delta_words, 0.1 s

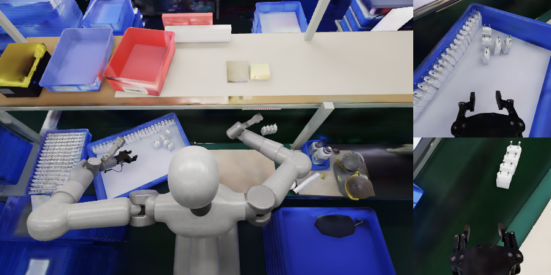R 220 1218 688, 37 80 47, 58 20 -79, 57. L -458 1159 500, 41 71 57, 81 0 -58, 42. Camera 1313, -2 89 46, 100 2 0

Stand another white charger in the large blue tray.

R right 55 down 6 away 17 cw 11 tipright 1 open 1 L right 0 open 1
